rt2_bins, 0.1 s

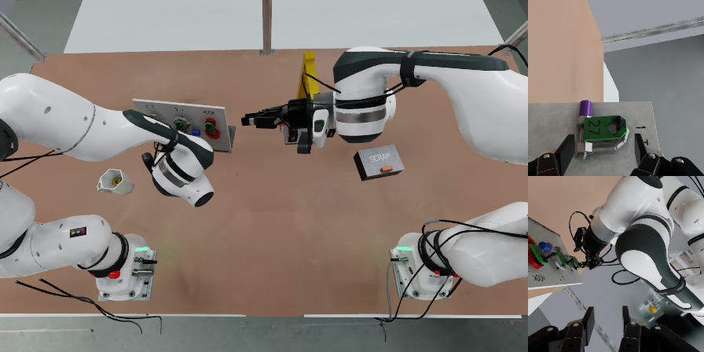R 324 67 378, 6 97 -24, -73 20 65, 34. L 418 412 180, 79 59 -15, 21 -4 98, 66. Camera -53 19 935, 36 1 -93, -1 -100 -1

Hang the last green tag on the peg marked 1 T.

0 128 128 128 128 128 128 156 127 127 128 128 128 128 64
